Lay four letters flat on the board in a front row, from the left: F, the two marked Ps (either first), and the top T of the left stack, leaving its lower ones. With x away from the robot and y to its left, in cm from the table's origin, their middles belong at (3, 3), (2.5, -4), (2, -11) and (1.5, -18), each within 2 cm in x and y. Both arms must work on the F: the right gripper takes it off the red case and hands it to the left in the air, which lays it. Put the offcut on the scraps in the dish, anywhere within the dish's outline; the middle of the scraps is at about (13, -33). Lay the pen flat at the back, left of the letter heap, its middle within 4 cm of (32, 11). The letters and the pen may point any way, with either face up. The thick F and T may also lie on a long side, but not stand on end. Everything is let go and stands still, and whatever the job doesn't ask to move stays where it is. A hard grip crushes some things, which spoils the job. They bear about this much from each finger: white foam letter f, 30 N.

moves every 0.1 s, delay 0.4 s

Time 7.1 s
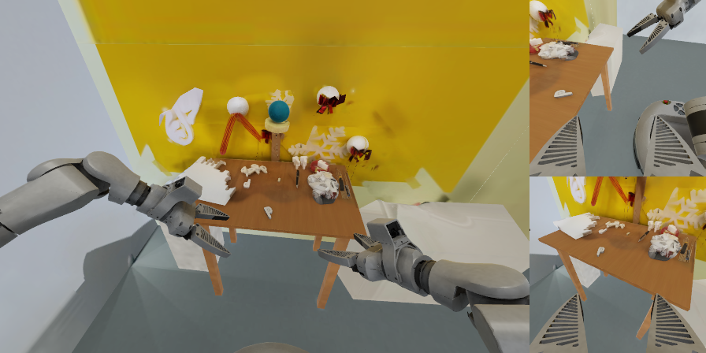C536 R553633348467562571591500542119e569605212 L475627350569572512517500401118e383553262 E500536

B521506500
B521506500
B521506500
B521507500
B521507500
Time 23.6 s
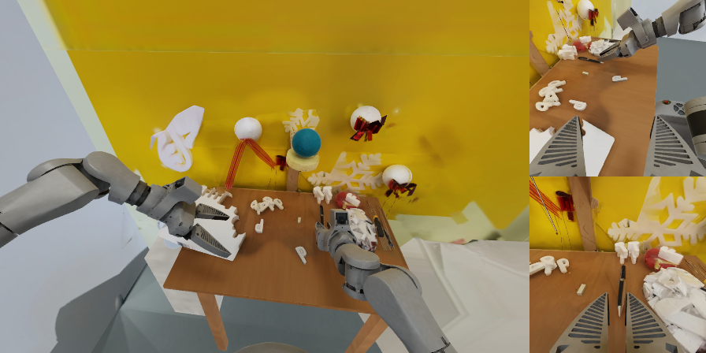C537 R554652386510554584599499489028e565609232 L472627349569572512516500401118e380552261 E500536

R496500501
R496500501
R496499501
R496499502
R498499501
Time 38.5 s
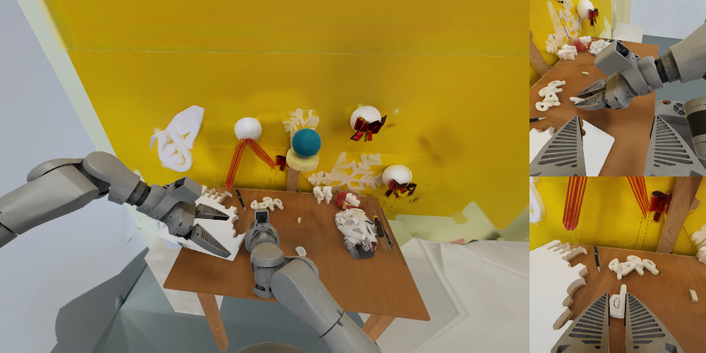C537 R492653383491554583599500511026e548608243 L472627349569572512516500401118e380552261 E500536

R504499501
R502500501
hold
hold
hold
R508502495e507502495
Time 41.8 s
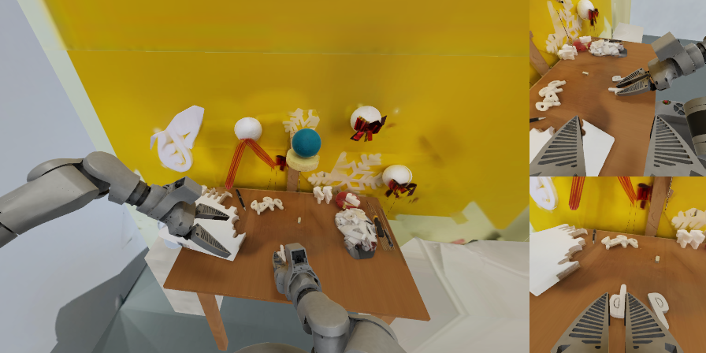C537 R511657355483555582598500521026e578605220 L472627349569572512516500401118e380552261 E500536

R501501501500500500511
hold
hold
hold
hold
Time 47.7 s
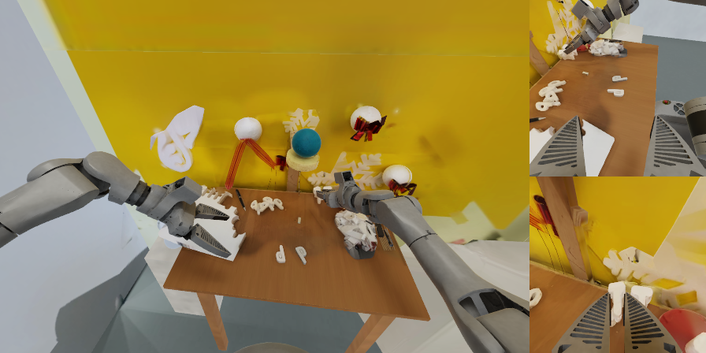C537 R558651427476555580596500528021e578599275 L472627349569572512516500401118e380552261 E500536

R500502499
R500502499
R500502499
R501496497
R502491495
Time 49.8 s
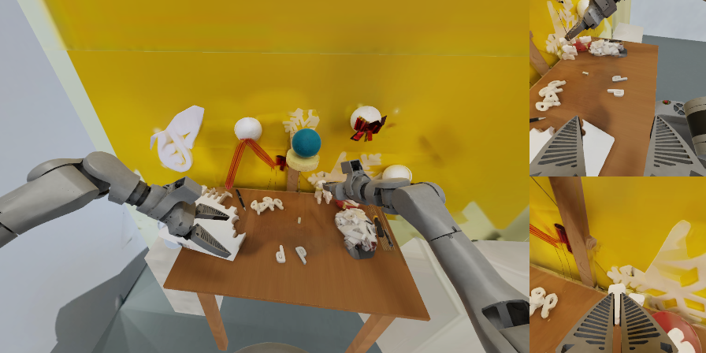C537 R559635420477555580596499529009e583599271 L472627349569572512516500401118e380552261 E500536

R501497500
R500498500
hold
hold
hold
hold
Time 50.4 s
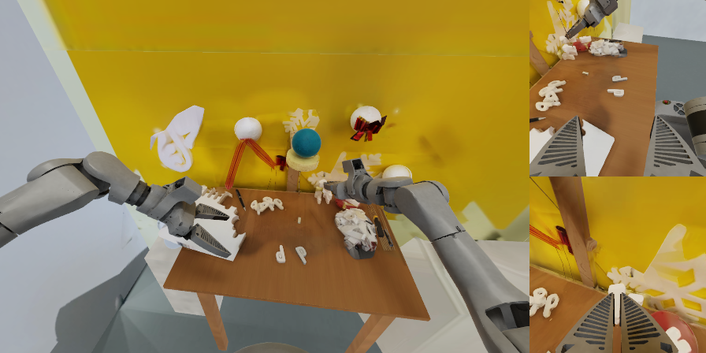C537 R560635420477555580596499529009e584599270 L472627349569572512516500401118e380552261 E500536

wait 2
R501501498e501502495
R502507490501501499500e504505486
R502515479502501497500e507508472
R501523467502501496500e510510459
R497527455502502496500e512509448
R493528444502502497500e514506439
R487528435501501498500e515501434
R483525429500501499500e516495433
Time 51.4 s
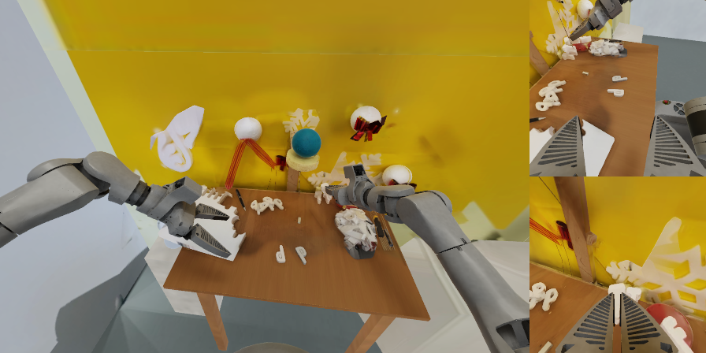C537 R561638414479554582596497527009e586601263 L472627349569572512516500401118e380552261 E500536

R479521425499502500500e516489433
R478515424498502502500e515483437
R478510427497502504500e514479442
R480506433497502504500e513477450
R483503443497502504500e511478460
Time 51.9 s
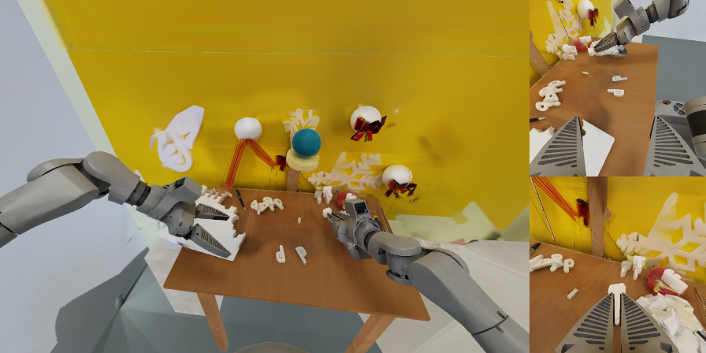C537 R558648386486551585597492521009e593602234 L472627349569572512516500401118e380552261 E500536

R485503456497501504500e508482471
R490502472498501503500e504488483
R494502487e502495492
R496501496
R497500499
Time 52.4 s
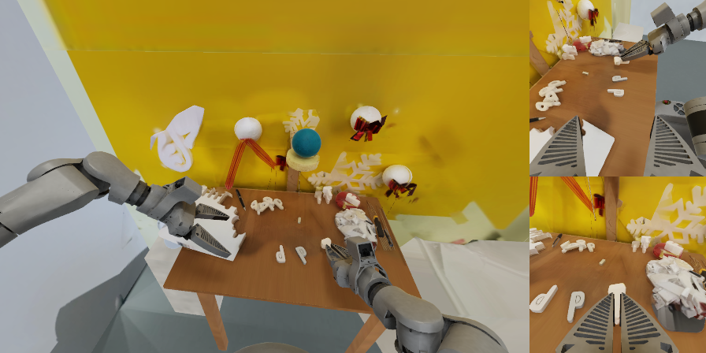C537 R550650355487554584599498517009e599593210 L472627349569572512516500401118e380552261 E500536

R497500499
R497500499
R497500499
hold
hold
hold
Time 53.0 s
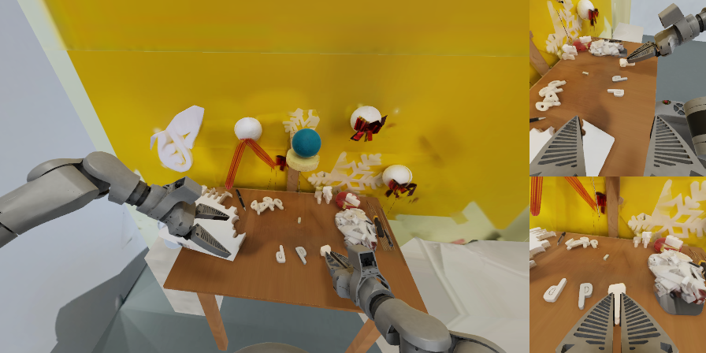C537 R549651350487554583599500516009e600590206 L472627349569572512516500401118e380552261 E500536

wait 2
R500504502
R500507505
R501509507
R501508507
R501508507
R501508507
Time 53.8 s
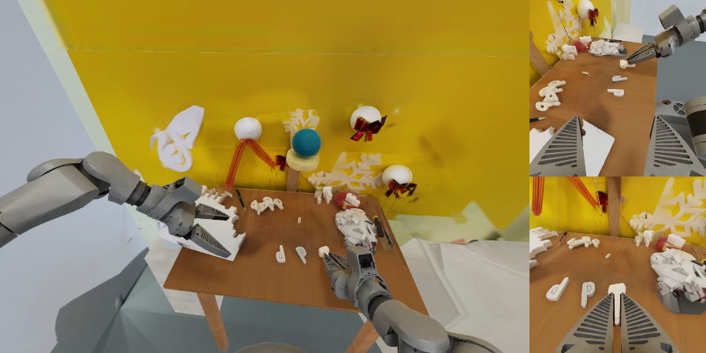C537 R547652349486555583599501516009e600590206 L472627349569572512516500401118e380552261 E500536

R502506506
R502504505
R502502503500500499519
R502502501500500499519
R502502500500500499511
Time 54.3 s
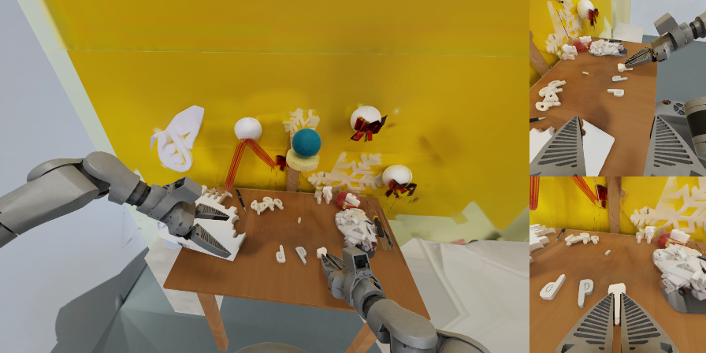C537 R547656352486555583599501516009e598592208 L472627349569572512516500401118e380552261 E500536

R502502500
R502502500
R502501500
R501496498
R501492496
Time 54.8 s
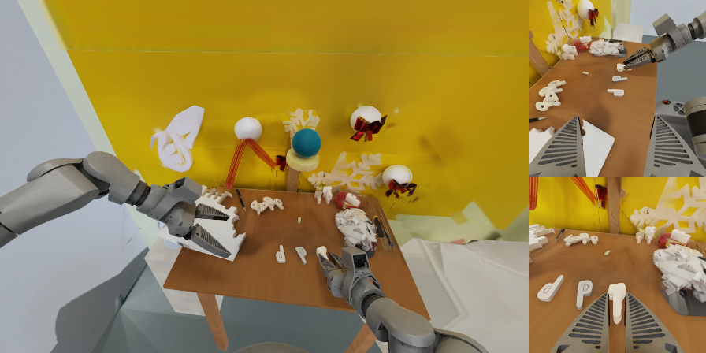C537 R547657353486554583599501516026e598593209 L472627349569572512516500401118e380552261 E500536

R502490495
R502491493
R502491493
R501491493
R501491493
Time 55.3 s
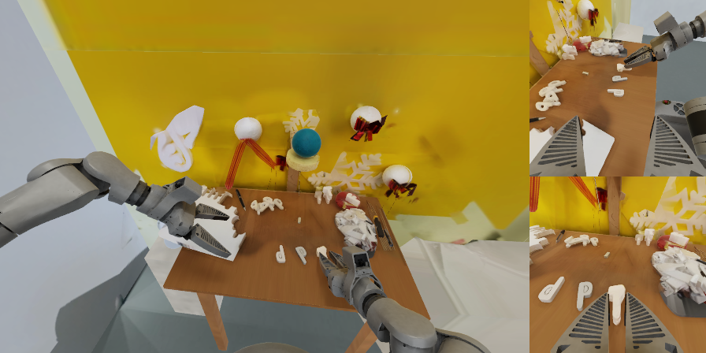C537 R547654352487554583599500516026e599592208 L472627349569572512516500401118e380552261 E500536

R501491493
R501495495
R500499497
hold
hold
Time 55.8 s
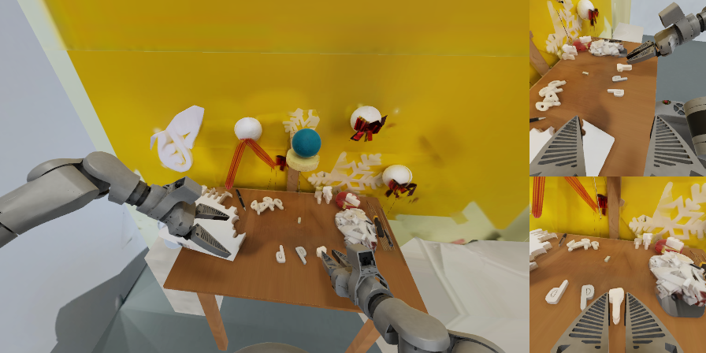C537 R548649350487554583599500516026e600590206 L472627349569572512516500401118e380552261 E500536

hold
hold
hold
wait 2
R501495498
R501490496
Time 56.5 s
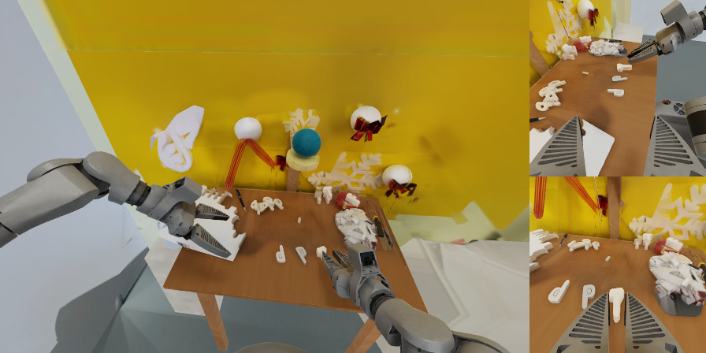C537 R548648349487554583599500516026e601589205 L472627349569572512516500401118e380552261 E500536

R500489494
R500489493
R500489493
R500489493
R500489493
R500489493
R500489493
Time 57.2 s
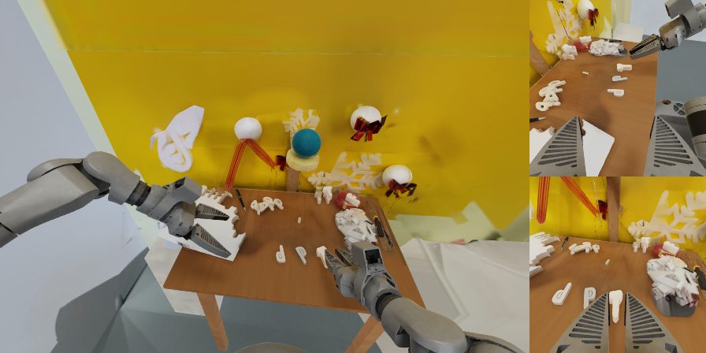C537 R549643347487554583599500516026e602587204 L472627349569572512516500401118e380552261 E500536

R500489493
R499494495
R499499498
hold
hold
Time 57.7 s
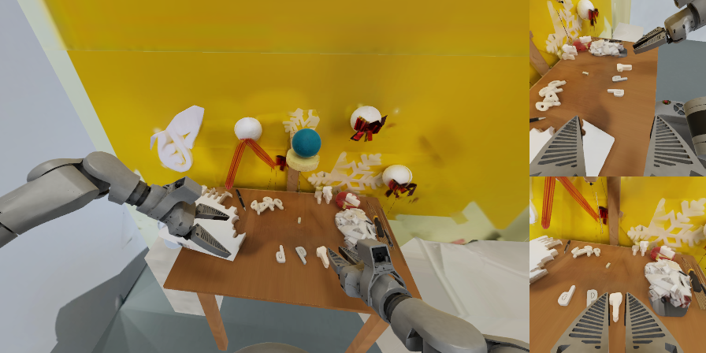C537 R549637344487554583599500516026e603585202 L472627349569572512516500401118e380552261 E500536

hold
R503502504e498503502
R512509515500504499500e489513506
R523518530501508498500e477526514
R525524543502510498500e465535523
R518527552502510500500e456540533
R503526559501509501500e449541545
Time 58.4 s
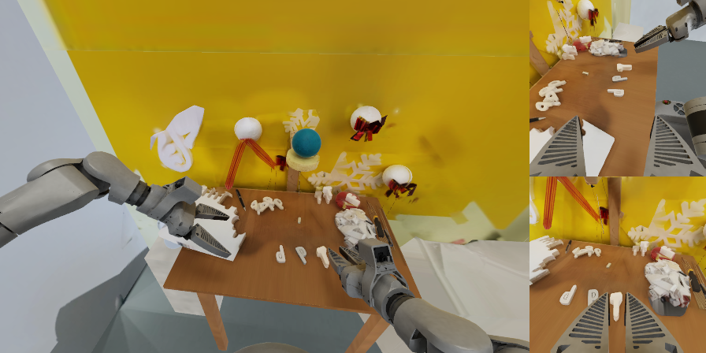C537 R550637344488555583599500515026e602586202 L472627349569572512516500401118e380552261 E500536

R484522563500507501500e445537555
R465512565501503502500e445528561
R452502563501500502500e448518559
R447494555501498502500e454510554
R452488543502497501500e465503543
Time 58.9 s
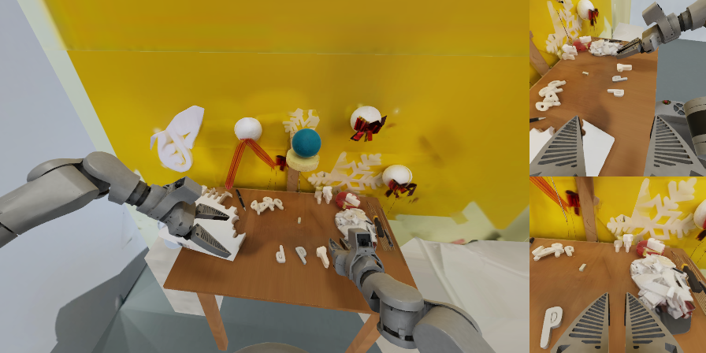C537 R556652366501555583600498500026e583602216 L472627349569572512516500401118e380552261 E500536

R468489527e478500527
R486494513e490500513
R496497505
R499499502
hold
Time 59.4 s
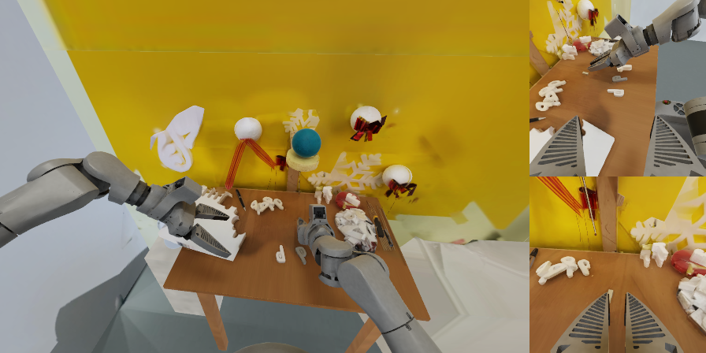C537 R535654390499555584600500501026e562609239 L472627349569572512516500401118e380552261 E500536

hold
R499499501
hold
hold
hold
R499503502500500500505
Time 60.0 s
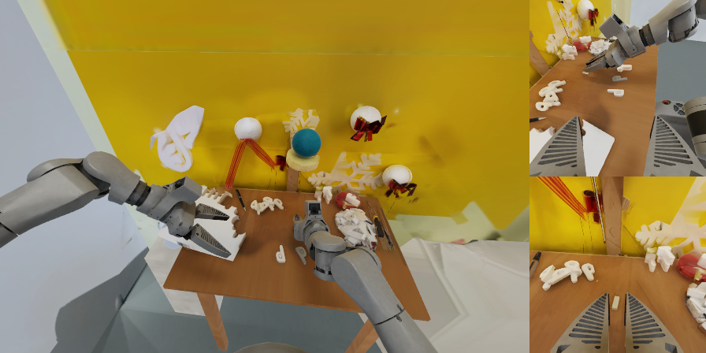C537 R533653392499554584600500501026e560609242 L472627349569572512516500401118e380552261 E500536

R498506504500500500505
R498507506
R498507507
R499507506
R500507506
R500505504
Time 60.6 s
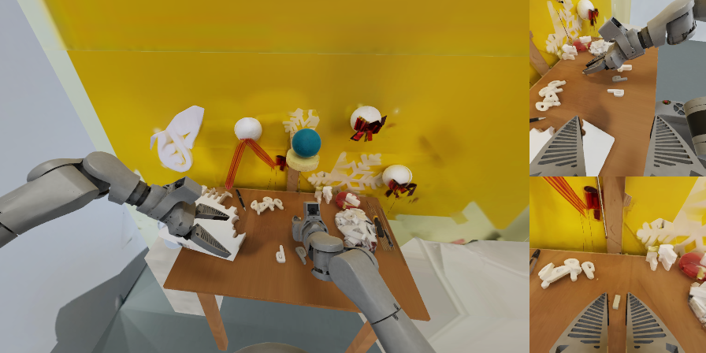C537 R532656393499555584600499501030e559609243 L472627349569572512516500401118e380552261 E500536

R500502503
R499500502500500501492
R499499502500500501492
R500499501500500500484
R500500500500500500486
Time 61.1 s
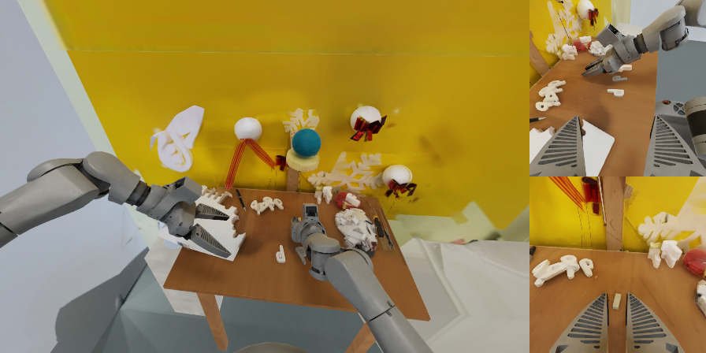C537 R532659395499555584600499501030e559609244 L472627349569572512516500401118e380552261 E500536

R500500500500500500492
hold
hold
hold
R500496498
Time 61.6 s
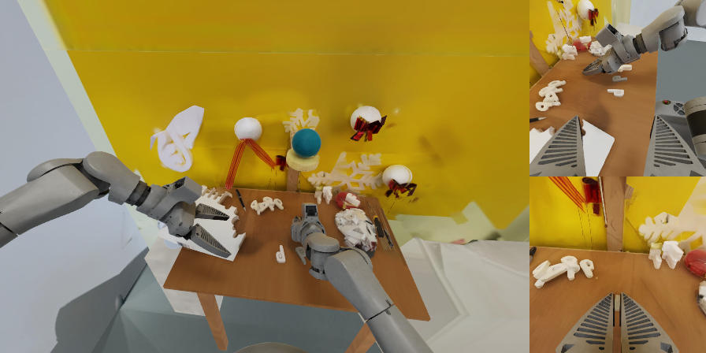C537 R532659396499555584600500501009e559609245 L472627349569572512516500401118e380552261 E500536

R500491496
R500489494
R501491493
R502491494
R502490494
R502490493
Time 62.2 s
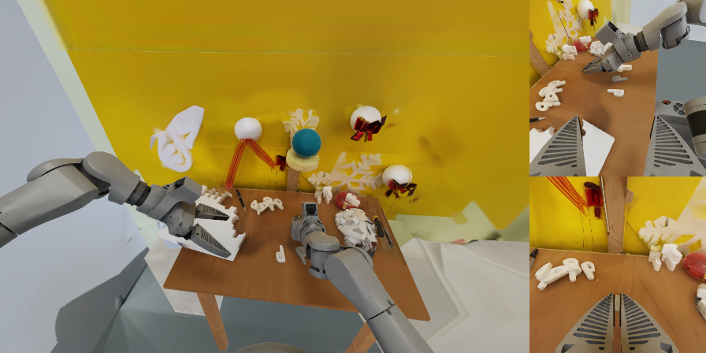C537 R531656395499554584600499502009e559609244 L472627349569572512516500401118e380552261 E500536

R502490493
R501495496
R501499498
R501501498
R501501498
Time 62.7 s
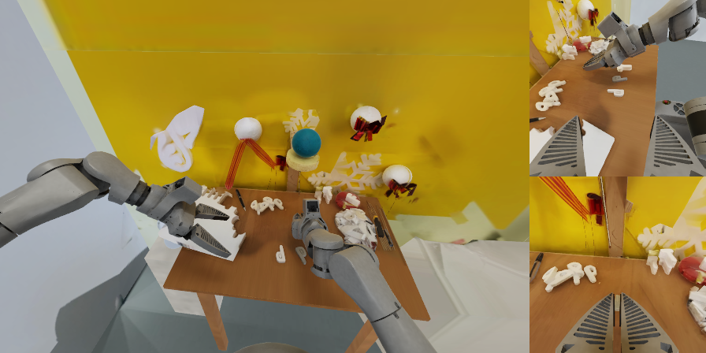C537 R531651392499554584600499502009e559609243 L472627349569572512516500401118e380552261 E500536

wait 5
R515497498500503501500e500500496
R551491492500510502500e502500488
R589486481500517502500e505500478
R607483468499520500500e507499472
R598483461499518499500e507498473
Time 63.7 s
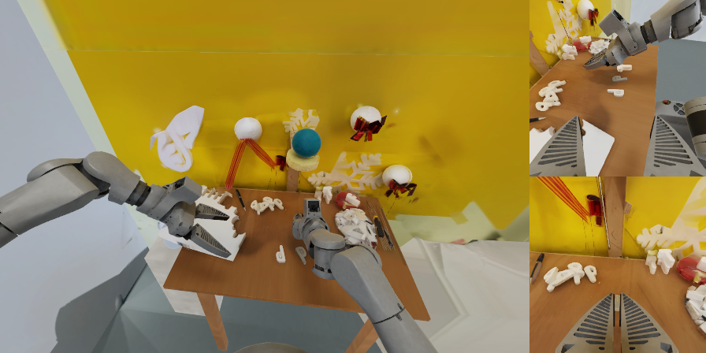C537 R533650392500555584600500501009e560609241 L472627349569572512516500401118e380552261 E500536

R563488469500512499500e505498479
R523497485500504499500e502499490
R503501496
hold
R502499500
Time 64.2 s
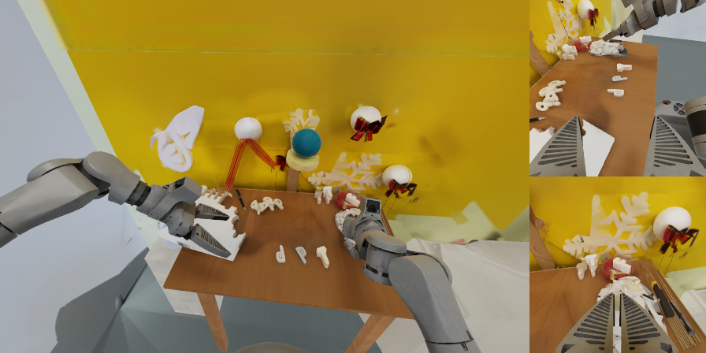C537 R581641379526554580595500469009e562609232 L472627349569572512516500401118e380552261 E500536

R502498501
R502498501
hold
hold
hold
R500505503
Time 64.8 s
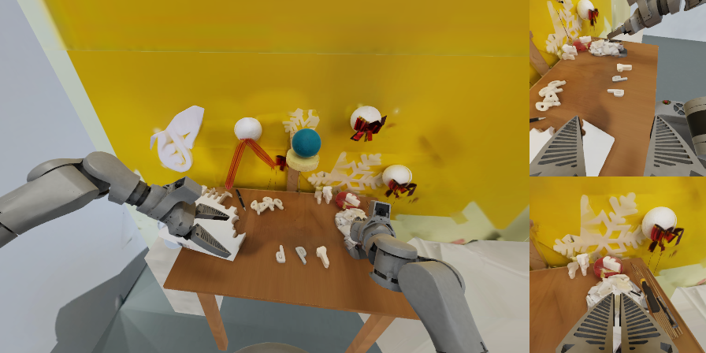C537 R582641378526554580595500469009e563609230 L472627349569572512516500401118e380552261 E500536

R501510506
R500512508
R499511508
R498507505
R498506505
R499507505
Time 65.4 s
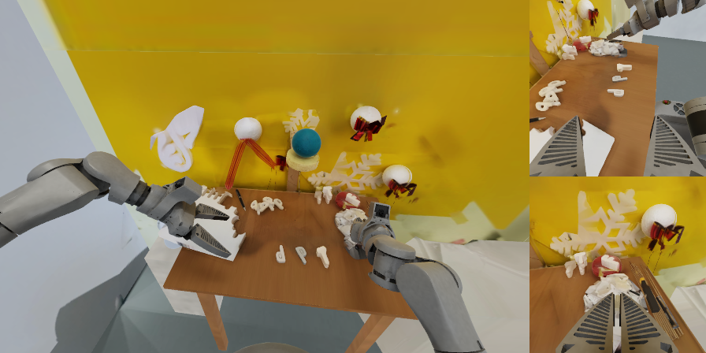C537 R583645379526554580595500469009e563609230 L472627349569572512516500401118e380552261 E500536

R499508505
R498505504
R498502503
R498502503
R498502502500500500517
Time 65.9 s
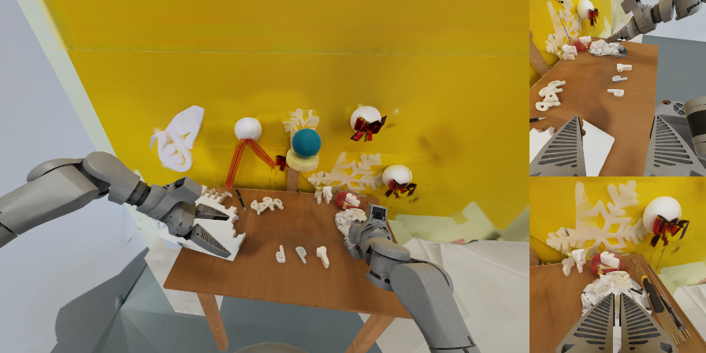C537 R583648381526554580595500469009e563609231 L472627349569572512516500401118e380552261 E500536

R497500502500500500517
R497500502500500500510
R497501501
R498501500
R498501500
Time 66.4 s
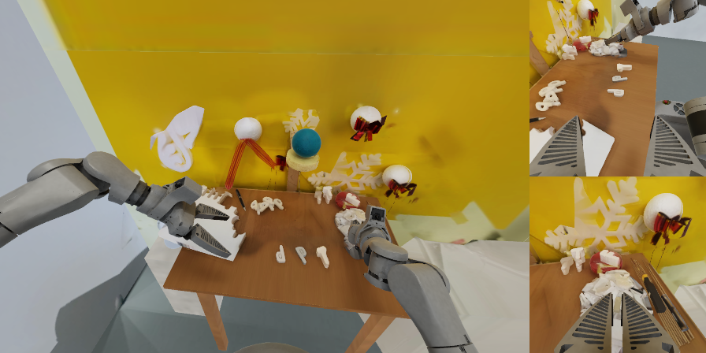C537 R584650382526554580595500469019e564609231 L472627349569572512516500401118e380552261 E500536

R498497498
R497492496
R497489495
R497491494
R498491494
R498490494
R499494496
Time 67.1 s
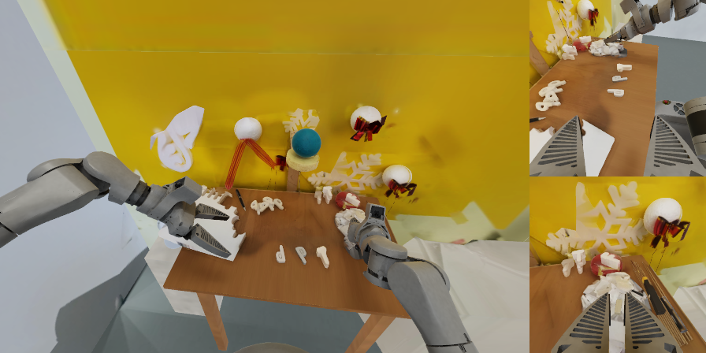C537 R583647382527554580595499469024e563609232 L472627349569572512516500401118e380552261 E500536

R500499498
R501501498
R501501498
hold
hold
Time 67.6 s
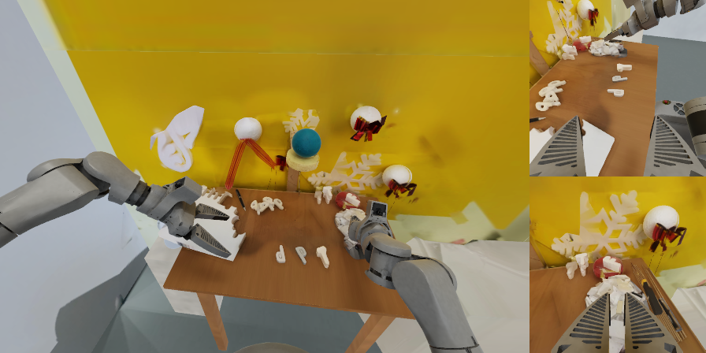C537 R582643380526554580595499469024e562609231 L472627349569572512516500401118e380552261 E500536

hold
hold
hold
R498500502500499500500e501500501
R493501508501497501500e504500504
R486503516501494501500e508500507
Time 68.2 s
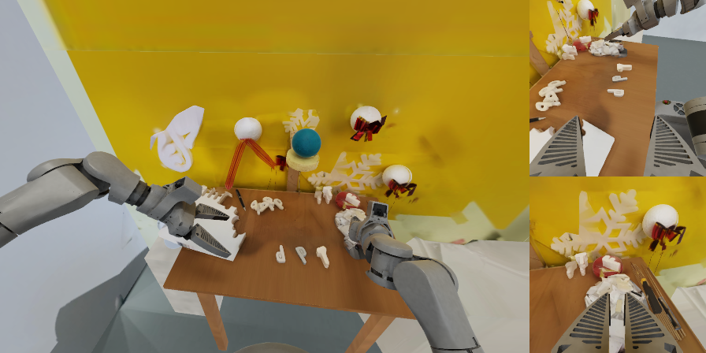C537 R582643379526554580595500469024e563609231 L472627349569572512516500401118e380552261 E500536

R481502524502491501500e513500512
R475502530503488502500e517500515
R473503533504486502500e520499517
R472504535504484501500e523498520
R475504534504483500500e526496523
R481502533503483500500e528494526
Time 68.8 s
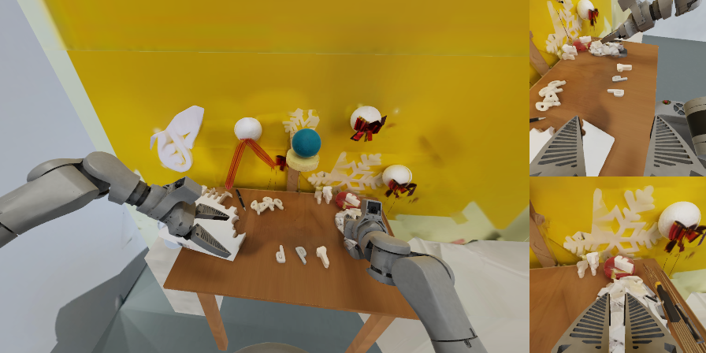C537 R576645386517554583598502479024e567609234 L472627349569572512516500401118e380552261 E500536

R487502531503483499500e529491528
R492500528503482499500e531489528
R500499523502483499500e531486527
R509497519502484498500e531483527
R517495515501484498500e531481526
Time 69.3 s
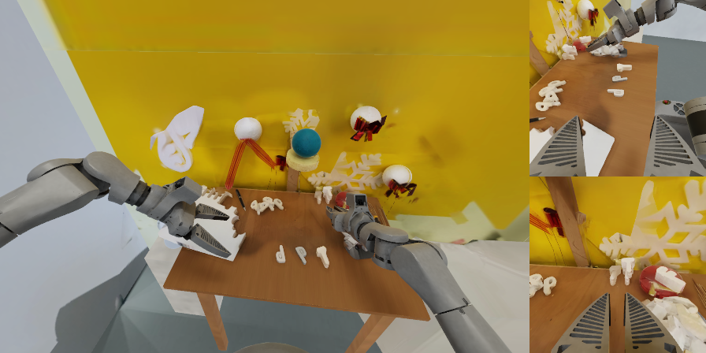C537 R561649401489550586599506510024e579607245 L472627349569572512516500401118e380552261 E500536

R526492512501485497500e530478525
R534488508501487497500e529477523
R539485504500488497500e527476520
R542483500500489496500e525475518
R544481498500491496500e523476515
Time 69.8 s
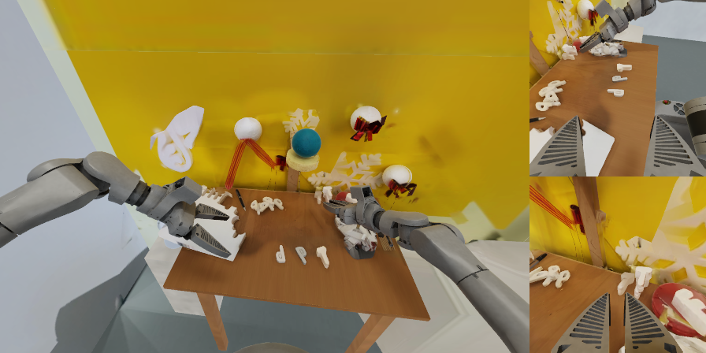C537 R562650409462549579591505540024e594599257 L472627349569572512516500401118e380552261 E500536

R544480495500492497500e520477512
R541479493500493497500e518479510
R537481493500495497500e515481507
R531484493500496497500e512485505
R524487495500497498500e508489504
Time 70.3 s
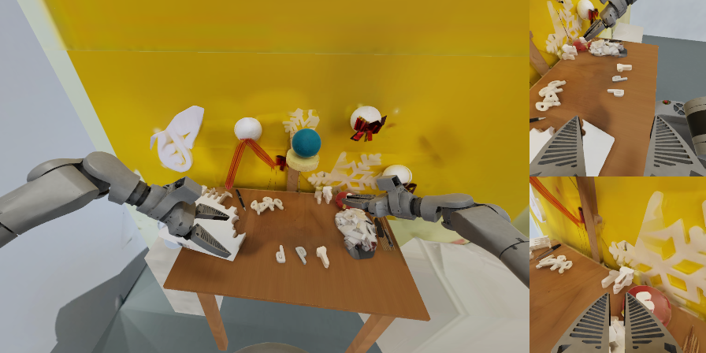C537 R582643407448552567580502560024e607587266 L472627349569572512516500401118e380552261 E500536

R514492497e505493502
R507497500e502497500
hold
hold
hold
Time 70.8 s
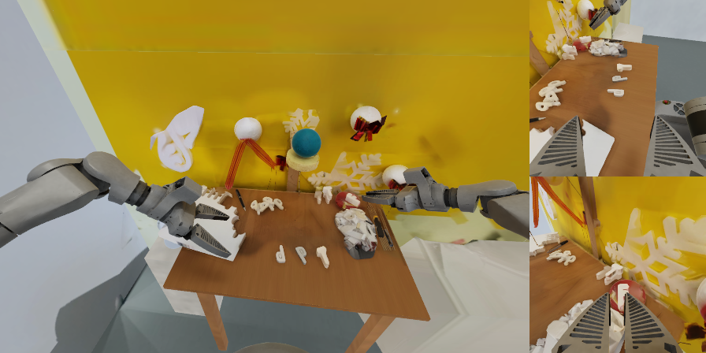C537 R594636403445554563576501565024e612580269 L472627349569572512516500401118e380552261 E500536

hold
hold
hold
R498505502
R496510504
R497508504
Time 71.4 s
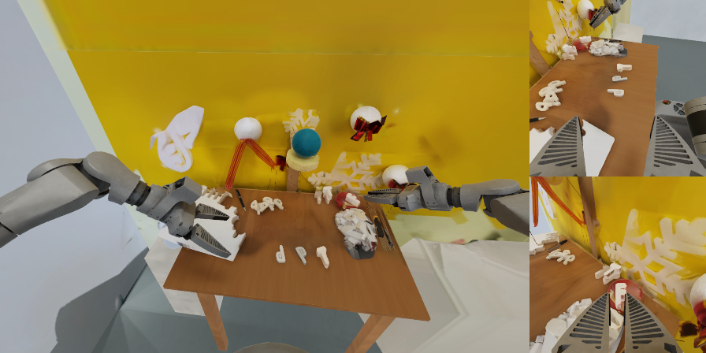C537 R595636403445554564576500565024e612580270 L472627349569572512516500401118e380552261 E500536

R498508504
R497511505
R496513505
R496513506
R495514506
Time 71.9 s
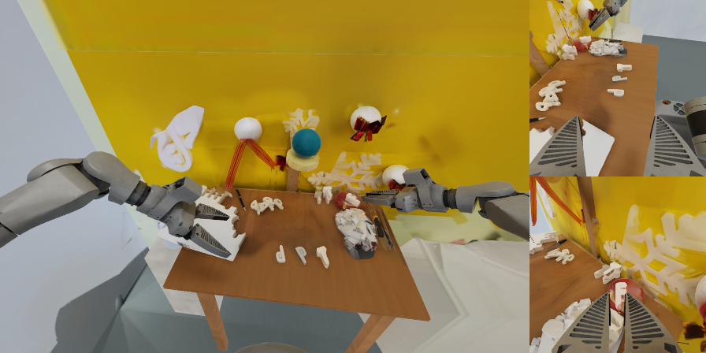C537 R594638405445554564576501565024e611581271 L472627349569572512516500401118e380552261 E500536

R495513506
R495513505
R495513505
R497508503
R498504502
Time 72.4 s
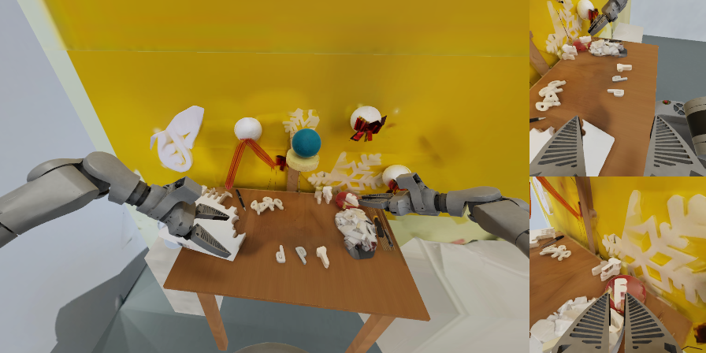C537 R593645407445554564576501565024e606583275 L472627349569572512516500401118e380552261 E500536

R499504501
R499504500500500499495
R499502500500500499495
R499502499500500499490
R501503499499500499490
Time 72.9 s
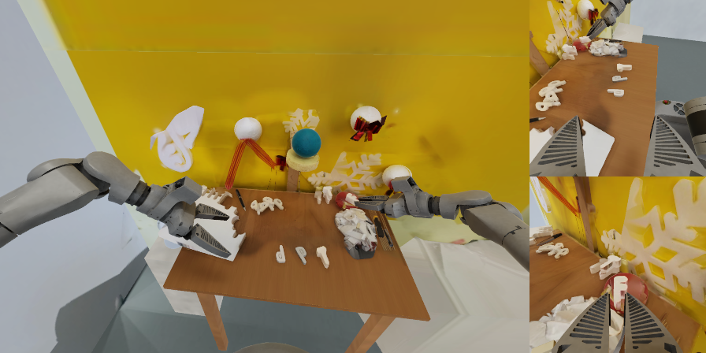C537 R591649409445554564576501565024e603583279 L472627349569572512516500401118e380552261 E500536

R502503499499500500494
R501502499
hold
hold
hold
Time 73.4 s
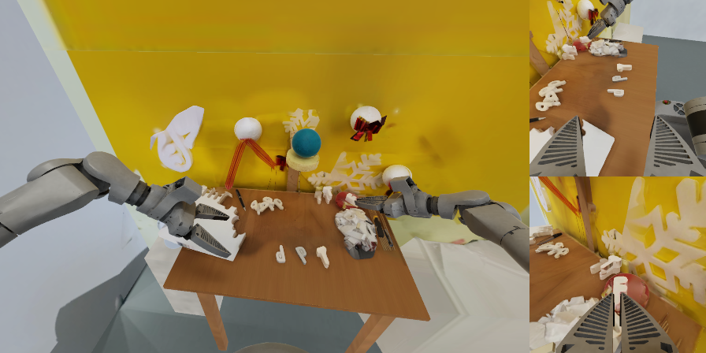C537 R591649409445554564576500565009e603584279 L472627349569572512516500401118e380552261 E500536

R502496497
R504490495
R504491497
R503489498
R503485498
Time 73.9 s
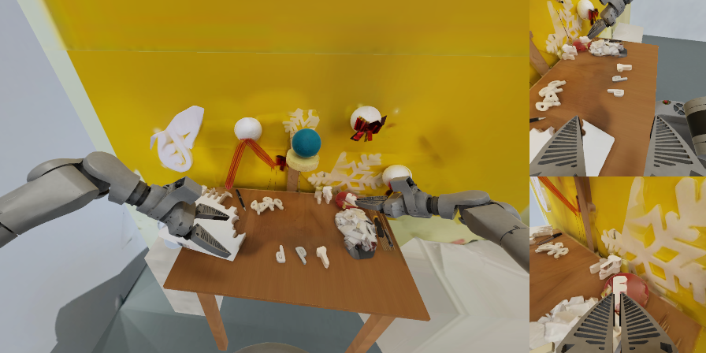C537 R591649409445554564576500565009e603583279 L472627349569572512516500401118e380552261 E500536

R503488499
R503488498
R503484497
R502488498
R502489498
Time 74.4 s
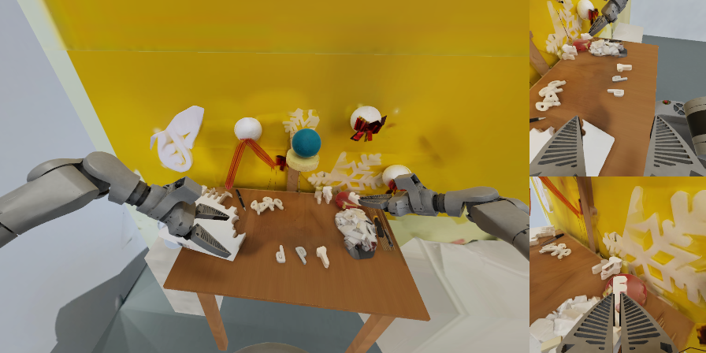C537 R593645407445555563576500566009e606583275 L472627349569572512516500401118e380552261 E500536

R503485497
R503488498
R501495500
R499496501
R499496502
